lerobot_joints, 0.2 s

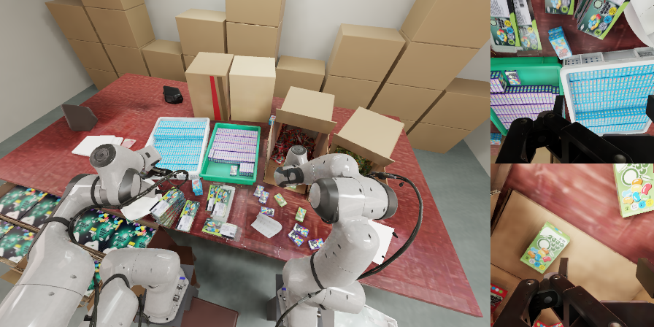R joints -13 16 17 -130 -15 154 -1, 573 -265 107, 16 -3 -99, -28 96 -7, 75. L joints 3 -62 7 -161 4 127 6, 353 360 394, 47 2 -88, 2 100 3, 88. Camera -114 -45 1078, 64 4 -77, 9 -100 2
{"right_j1.pos": -13.0, "right_j2.pos": 16.2, "right_j3.pos": 16.9, "right_j4.pos": -130.2, "right_j5.pos": -15.5, "right_j6.pos": 154.1, "right_j7.pos": -1.4, "right_grip.pos": 84, "left_j1.pos": 2.9, "left_j2.pos": -62.1, "left_j3.pos": 6.8, "left_j4.pos": -161.1, "left_j5.pos": 4.1, "left_j6.pos": 127.3, "left_j7.pos": 6.5, "left_grip.pos": 100}

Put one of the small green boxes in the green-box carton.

{"right_j1.pos": -14.9, "right_j2.pos": 13.6, "right_j3.pos": 18.9, "right_j4.pos": -135.4, "right_j5.pos": -13.1, "right_j6.pos": 154.6, "right_j7.pos": -7.9, "right_grip.pos": 84, "left_j1.pos": 2.9, "left_j2.pos": -62.1, "left_j3.pos": 6.8, "left_j4.pos": -161.1, "left_j5.pos": 4.1, "left_j6.pos": 127.3, "left_j7.pos": 6.5, "left_grip.pos": 100}
